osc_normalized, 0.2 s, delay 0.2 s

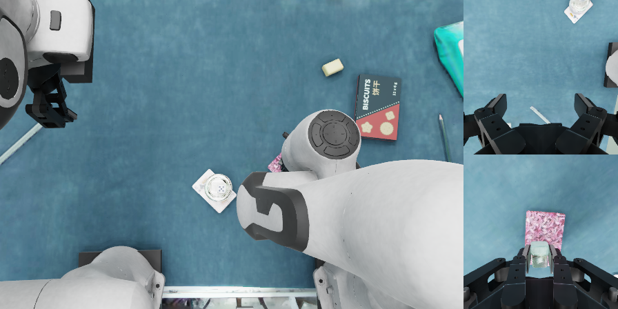R 235 -115 39, 1 0 -100, -76 65 0, 23. L 323 252 315, -2 -1 -100, -100 0 2, 85. Camera 129 32 868, 16 -2 -99, -2 -100 2

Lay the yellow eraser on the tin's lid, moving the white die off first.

[0.000, -0.002, 0.072, 0.001, -0.005, -0.005, -0.89, -0.116, -0.189, -0.190, 0.003, -0.017, -0.008, -1.00]
